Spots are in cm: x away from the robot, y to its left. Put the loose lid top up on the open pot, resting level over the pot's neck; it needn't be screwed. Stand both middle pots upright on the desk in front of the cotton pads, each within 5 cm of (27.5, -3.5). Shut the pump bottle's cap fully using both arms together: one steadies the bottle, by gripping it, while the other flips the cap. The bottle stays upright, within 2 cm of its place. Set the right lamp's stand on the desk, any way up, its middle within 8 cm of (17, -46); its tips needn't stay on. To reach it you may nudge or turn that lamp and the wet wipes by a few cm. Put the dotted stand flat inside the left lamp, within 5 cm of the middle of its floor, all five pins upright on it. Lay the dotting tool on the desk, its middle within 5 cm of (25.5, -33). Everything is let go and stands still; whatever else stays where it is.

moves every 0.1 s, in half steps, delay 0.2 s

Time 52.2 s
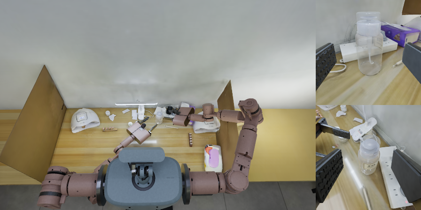C556 R526803436428555542550501586060e629707377 L499821432569513571572500430081e402807314

hold
hold
hold
hold
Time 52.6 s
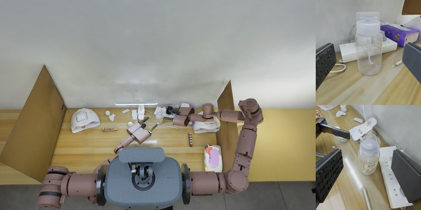C556 R526803436428555542550501586060e629707377 L499821431569512571572500430081e402807314

hold
hold
hold
hold
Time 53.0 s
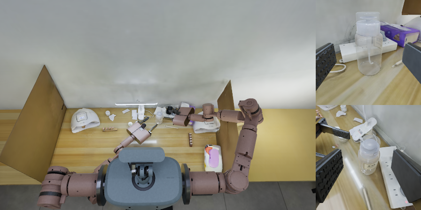C556 R526803436428555542550501586060e629707377 L499821431569512571572500430081e402807314

done
